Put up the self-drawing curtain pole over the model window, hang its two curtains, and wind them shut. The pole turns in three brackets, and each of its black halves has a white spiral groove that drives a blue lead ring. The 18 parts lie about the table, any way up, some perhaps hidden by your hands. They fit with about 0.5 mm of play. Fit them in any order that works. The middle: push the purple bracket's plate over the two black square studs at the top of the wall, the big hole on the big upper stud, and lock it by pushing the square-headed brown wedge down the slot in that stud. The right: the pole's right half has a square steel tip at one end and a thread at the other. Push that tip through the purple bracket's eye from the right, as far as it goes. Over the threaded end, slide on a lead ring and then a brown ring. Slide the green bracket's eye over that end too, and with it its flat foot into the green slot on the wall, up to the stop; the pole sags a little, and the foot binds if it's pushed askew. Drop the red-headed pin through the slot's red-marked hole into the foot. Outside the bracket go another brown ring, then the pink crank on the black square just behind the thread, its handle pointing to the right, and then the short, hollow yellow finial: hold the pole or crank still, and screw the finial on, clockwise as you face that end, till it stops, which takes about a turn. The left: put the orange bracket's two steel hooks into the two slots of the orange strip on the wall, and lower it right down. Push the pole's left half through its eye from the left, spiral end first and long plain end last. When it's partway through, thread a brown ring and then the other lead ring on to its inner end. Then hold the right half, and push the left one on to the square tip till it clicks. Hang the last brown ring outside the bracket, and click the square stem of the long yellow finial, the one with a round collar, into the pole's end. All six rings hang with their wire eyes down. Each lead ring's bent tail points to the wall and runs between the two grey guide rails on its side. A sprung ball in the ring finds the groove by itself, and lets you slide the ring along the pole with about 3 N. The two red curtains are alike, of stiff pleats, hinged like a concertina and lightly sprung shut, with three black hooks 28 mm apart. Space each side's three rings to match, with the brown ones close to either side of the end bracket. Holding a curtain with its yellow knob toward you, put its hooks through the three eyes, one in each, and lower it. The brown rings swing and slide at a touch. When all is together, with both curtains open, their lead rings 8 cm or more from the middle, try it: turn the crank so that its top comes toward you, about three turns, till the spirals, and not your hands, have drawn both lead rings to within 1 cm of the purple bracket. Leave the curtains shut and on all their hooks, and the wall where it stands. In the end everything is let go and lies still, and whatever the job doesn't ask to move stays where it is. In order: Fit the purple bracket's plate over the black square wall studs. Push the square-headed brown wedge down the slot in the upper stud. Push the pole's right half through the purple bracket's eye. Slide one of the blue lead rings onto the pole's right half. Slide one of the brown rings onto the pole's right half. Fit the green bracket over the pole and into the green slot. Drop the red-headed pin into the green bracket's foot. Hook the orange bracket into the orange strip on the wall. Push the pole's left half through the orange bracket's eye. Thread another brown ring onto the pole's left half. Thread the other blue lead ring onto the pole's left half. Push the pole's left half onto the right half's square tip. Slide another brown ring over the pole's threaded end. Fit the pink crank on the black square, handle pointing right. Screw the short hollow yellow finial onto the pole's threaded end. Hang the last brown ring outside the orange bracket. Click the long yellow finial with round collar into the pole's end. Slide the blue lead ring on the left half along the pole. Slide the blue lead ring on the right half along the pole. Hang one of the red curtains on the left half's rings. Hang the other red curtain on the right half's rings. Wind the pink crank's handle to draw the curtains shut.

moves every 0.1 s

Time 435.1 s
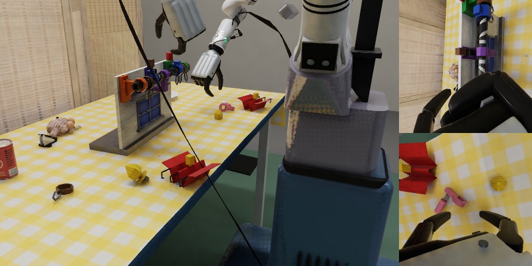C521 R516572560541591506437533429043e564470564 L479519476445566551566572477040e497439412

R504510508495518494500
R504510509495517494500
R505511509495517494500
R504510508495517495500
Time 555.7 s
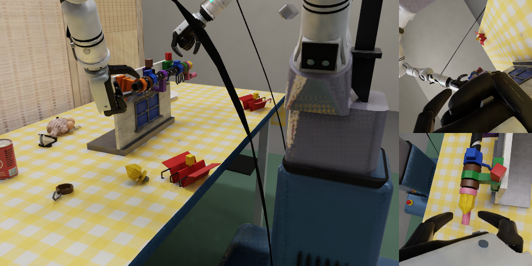C521 R491535543508581442405524521037e574437558 L461541453561509579454585526038e490455412

L486506495497498505500
L486507494497498504500
L486507494497498505500
L487507493497498505500
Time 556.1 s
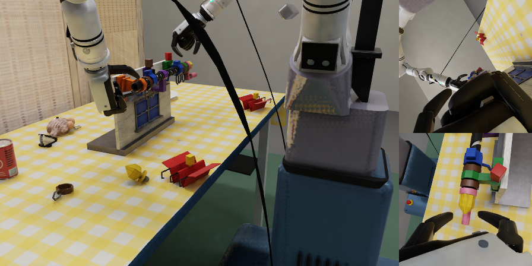C521 R491535543508581442405524521037e574437558 L461541453561509579454585526038e490455412

L487507494497498504500
L486506494497498505500
L487507494497498505500
L487507494497498505500
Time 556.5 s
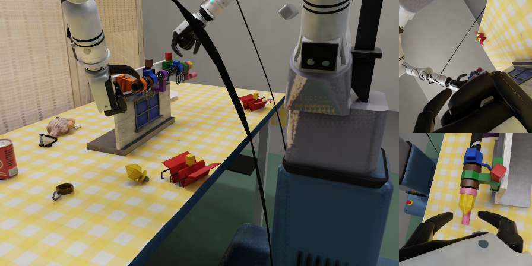C521 R491535543508581442405524521037e574437558 L461541453561509579454585526038e490455412

L486506494497498505500
L486506494497498505500
L485505493500503511500
L484504492502508516500
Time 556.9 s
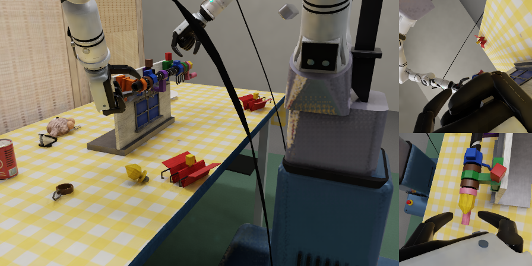C521 R491535543508581442405524521037e574437558 L461541453565511575451581531038e491455411

L482503492502508517500
L483503491502509518500
L483503492502508518500
L483503492502507517500
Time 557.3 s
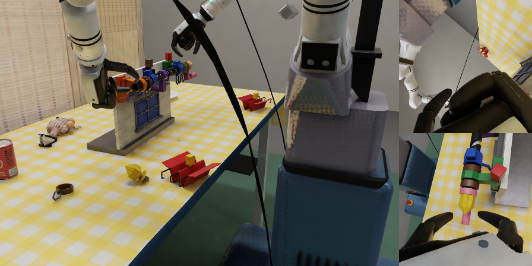C521 R491535543508581442405524521037e574437558 L460540452574520564442567547038e491454407

L483503492502508517500
L483503492502508517500
L484503493502507517496
L484503494502507517500
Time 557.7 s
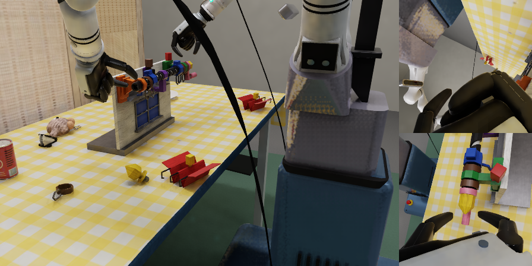C521 R491535543508581442405524521037e574437558 L459538452579532552439550562038e491453403

L484503493501507517500
L485503493501508517500
L485503494501507517500
L485504494501507517500
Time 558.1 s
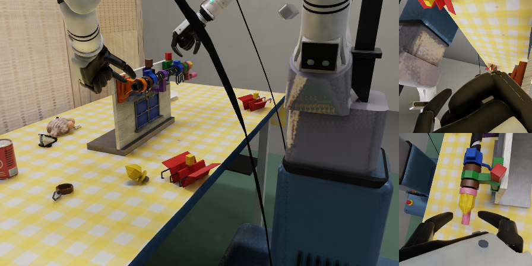C521 R491535543508581442405524521037e574437558 L458537452578546541442532575038e491454400

L485504494501507516500
L485504495501507516500
L485505496501507517500
L486505496501507517500
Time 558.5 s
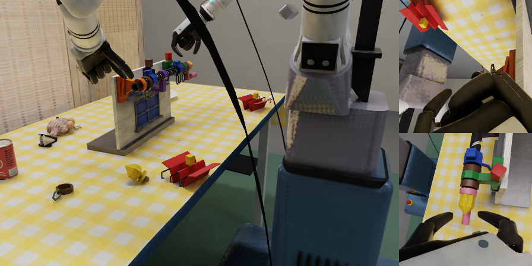C521 R491535543508581442405524521037e574437558 L457536453573560532450515585038e491455397

L485505496501507516500
L485505496501506516500
L486507497501506517500
L487506497501506516500
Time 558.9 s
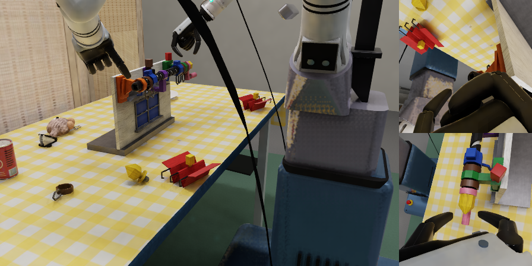C521 R491535543508581442405524521037e574437558 L456535454562574526462499593038e491456395

L487506498500506516495
L487507498500506517495
L488507499500506517500
L488508499500506517500
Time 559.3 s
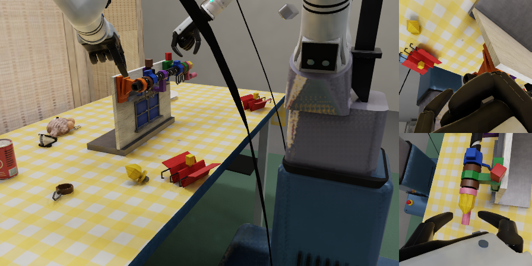C521 R491535543508581442405524521037e574437558 L456534456547585523479486597034e491458394

L489508499500505516500
L489508499500505516500
L489508500500505517500
L489508500500505517500
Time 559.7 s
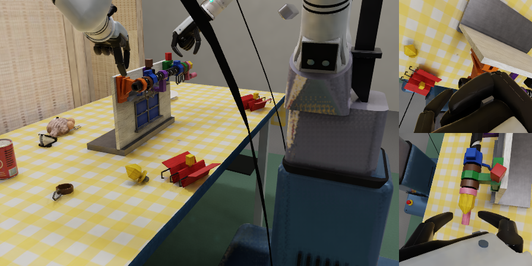C521 R491535543508581442405524521037e574437558 L455533459529593523496478597034e491459393

L490509500500505517500
L491509501500505517500
L492509501500504516500
L491509500500503516500
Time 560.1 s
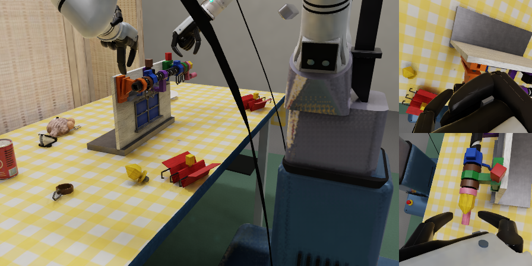C521 R491535543508581442405524521037e574437558 L456533462508596526514473595034e491460392

L491510498498500510500
L491510498498501510500
L489509499499503515500
L490509498498501511500
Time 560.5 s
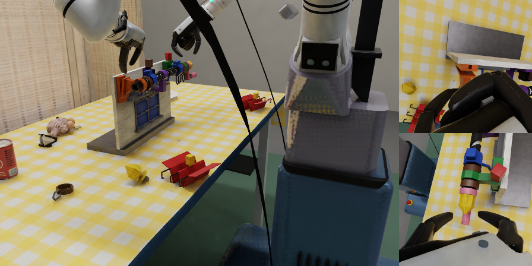C521 R491535543508581442405524521037e574437558 L457532464495595529526473593034e490461392

L490511495497497504500
L489511494496496502500
L487511493496496502500
L487510493496496502500
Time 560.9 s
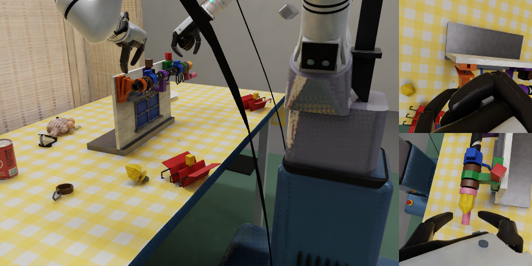C521 R491535543508581442405524521037e574437558 L457532464494595530527473592034e490461392

L488510494496496502500
L488510494496496502500
L487510493496496502500
L487510493496496502500
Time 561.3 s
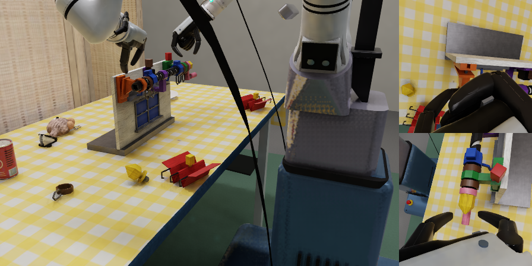C521 R491535543508581442405524521037e574437558 L457532464495595530527473592034e490461392

L488510494496496502500
L488510494496496502500
L488510493496496502500
L487510493496496502500
L487510494496496502500
L488510494496496502500
L488511494496496502500
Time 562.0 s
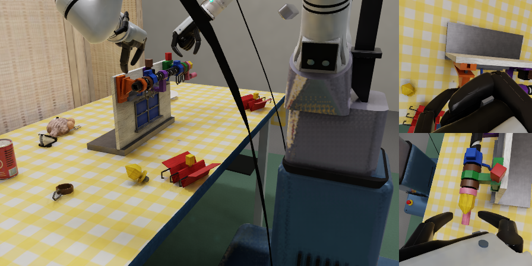C521 R491535543508581442405524521037e574437558 L457532464495595530526473592034e491461392

L488511494496496502500
L487510493496496502500
L487510493496496502500
L488510494496496502500
L488511494496496502500
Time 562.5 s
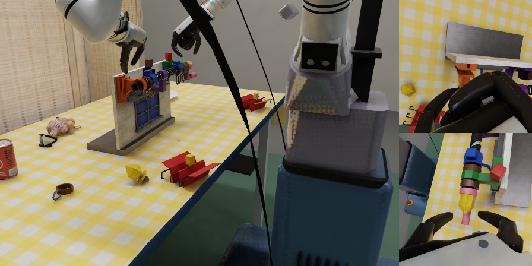C521 R491535543508581442405524521037e574437558 L457532464495595530526473592034e491461392

L488510494496496502500
L487510493496496502500
L487510493496496502500
L488510494496496502500
L488511494496496502500
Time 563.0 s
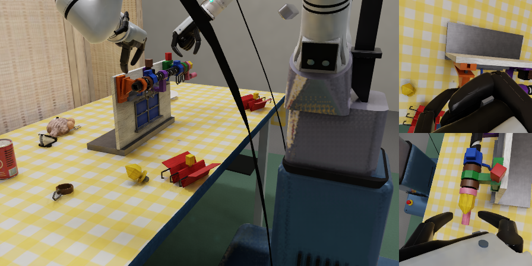C521 R491535543508581442405524521037e574437558 L457532464495595530526473592034e491461392

L488510494496496502500
L487510493496496502500
L487510493496496502500
L488510494496496502500
L488511494496496502500
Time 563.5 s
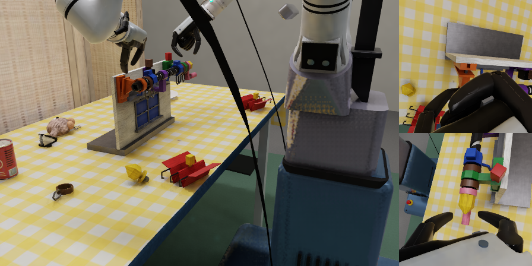C521 R491535543508581442405524521037e574437558 L457532464495595530526473592034e491461392

L488510494496496502500
L487510493496496502500
L487510493496496502500
L487510494496496502500
L488511494496496502500
L488511494496496502500
L488519496494495502500
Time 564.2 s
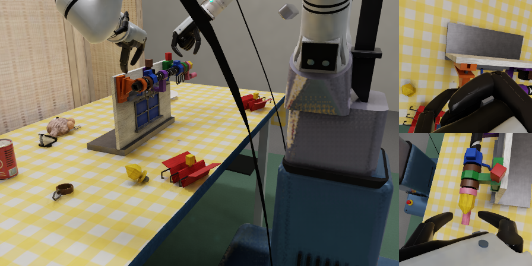C521 R491535543508581442405524521037e574437558 L457533464494595529526473593034e490461392

L487526498493493502500
L488523497494494502500
L488521496494495502500
L487520496494495503500
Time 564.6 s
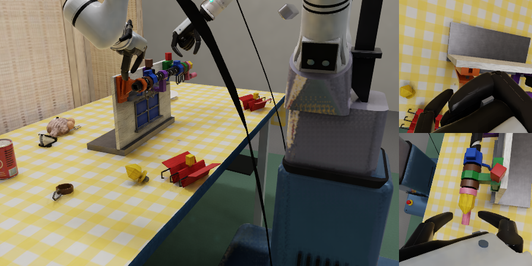C521 R491535543508581442405524521037e574437558 L456538465492596526524477594034e490462393

L488521496494494502500
L489519495494494502500
L489518495495496502500
L488517494495496501500
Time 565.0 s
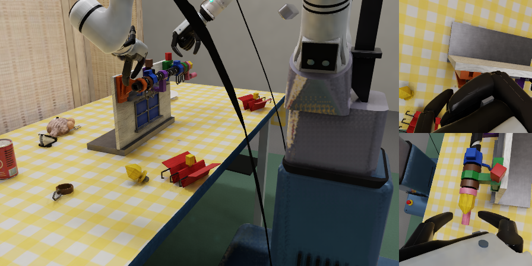C521 R491535543508581442405524521037e574437558 L456541466492597524522478595034e490463394

L488517494495496501500
L488516493496496502487
L488515493496496502487
L488513492496496502480
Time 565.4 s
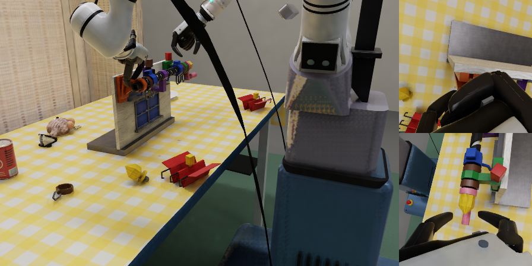C521 R491535543508581442405524521037e574437558 L456543467492597524522478595016e490464394

L488511492496496502484
L488511492496496502491
L488511492496496502491
L488511492496496502491
L488511492496496502491
L488511492495496502491
L488510492496497501491
L488510492496497502491
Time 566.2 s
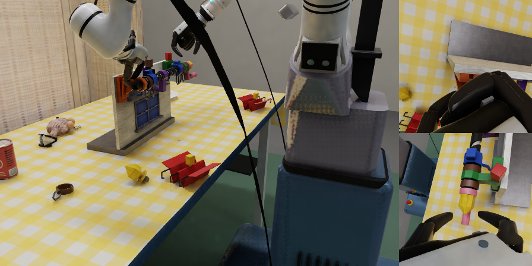C521 R491535543508581442405524521037e574437558 L456543467492597524523478595014e490465394

L488510492496496502491
L489510492495496502491
L488510492495496502491
L488511492496497502491
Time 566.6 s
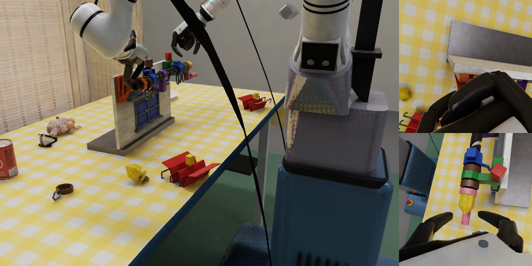C521 R491535543508581442405524521037e574437558 L456543467492597524522478595014e490464394

L489511492496497502491
L489510492496496502491
L488510492496496502491
L488510492495496502491
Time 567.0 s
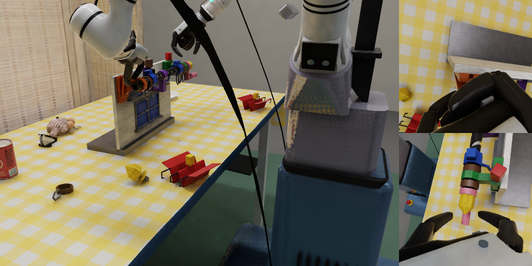C521 R491535543508581442405524521037e574437558 L456543467492597524523478595014e490465394

L488510492495496502491
L488510492496496502491
L488510492496497502491
L488510492496497502491
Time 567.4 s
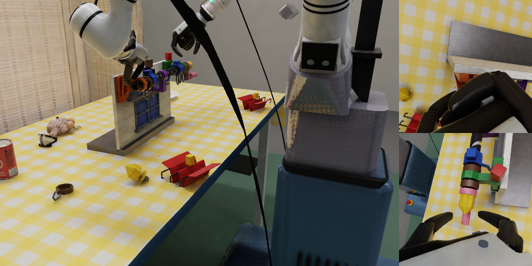C521 R491535543508581442405524521037e574437558 L456543467492597524523478595014e490464394

L488510492496496502491
L489510492496496502491
L488510492496496502491
L488510492496496501491
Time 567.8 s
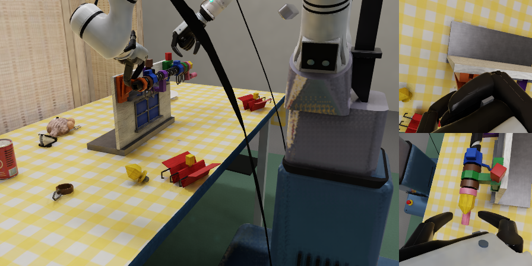C521 R491535543508581442405524521037e574437558 L456543467492597524522478595014e490464394

L488510492496496501491
L489510492495497502491
L489510492495497502491
L488510492495497502491
